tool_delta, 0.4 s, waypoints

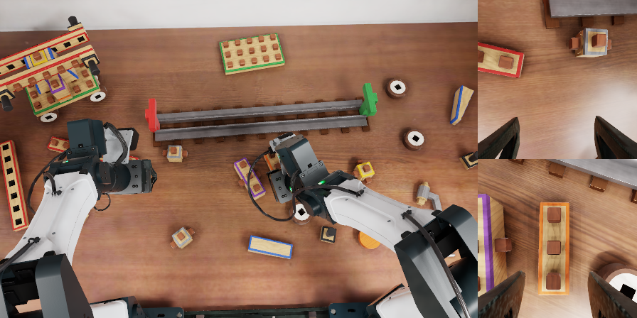R 99 854 284, -19 87 45, 92 0 39, 57. L -225 817 266, 21 93 31, 98 -22 -3, 67. Camera 898, -1 94 35, 100 1 0

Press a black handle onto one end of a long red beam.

R505499494500502500501 L514362452530485416501
